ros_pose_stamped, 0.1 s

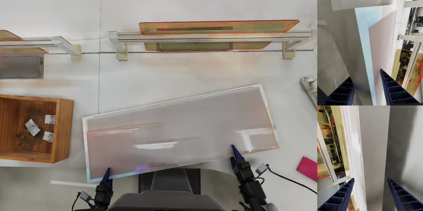R 149 -313 53, 85 17 -50, -49 -10 -86, 72. L 38 276 57, 84 -2 -54, 54 3 84, 48. Camera 304 3 1011, 6 4 -100, 0 -100 -4
right_pose: {position: {x: 0.1492, y: -0.3134, z: 0.0530}, orientation: {x: -0.670, y: 0.550, z: -0.316, w: 0.385}}
right_gripper: {position: 0.0715}
left_pose: {position: {x: 0.0384, y: 0.2761, z: 0.0569}, orientation: {x: 0.615, y: 0.627, z: 0.324, w: 0.350}}
left_gripper: {position: 0.0481}

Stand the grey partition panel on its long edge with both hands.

right_pose: {position: {x: 0.1553, y: -0.3116, z: 0.0530}, orientation: {x: -0.671, y: 0.549, z: -0.315, w: 0.386}}
right_gripper: {position: 0.0721}
left_pose: {position: {x: 0.0382, y: 0.2761, z: 0.0568}, orientation: {x: 0.615, y: 0.627, z: 0.324, w: 0.350}}
left_gripper: {position: 0.0123}
